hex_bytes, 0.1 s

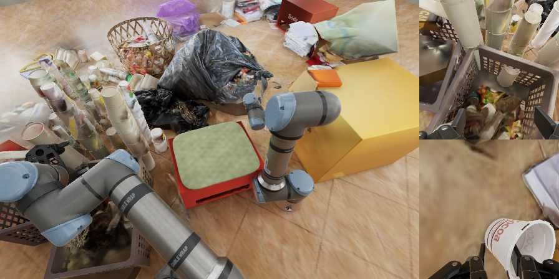R 351 958 826, 48 86 20, 79 -52 34, 36. L -449 605 276, -23 88 41, 86 -1 51, 88. Camera 1016, -1 81 59, 100 1 0

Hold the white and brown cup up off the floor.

800800800800800800978800800800800800800000
